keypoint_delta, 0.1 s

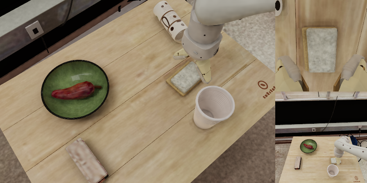R 167 636 407, 0 100 1, 68 1 -73, 107. Camera 704, 1 89 46, 100 -1 0

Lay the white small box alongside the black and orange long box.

R501515499498501502504499495
